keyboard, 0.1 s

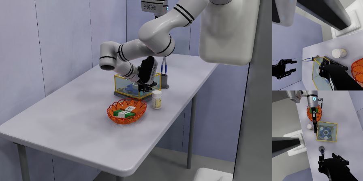R 104 394 1429, -1 100 0, -80 -1 60, 43. L 63 514 1271, 47 57 68, -27 82 -51, 23. Camera 592, 0 39 92, 100 -1 0

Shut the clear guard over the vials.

L> a1 r3 s3 z7
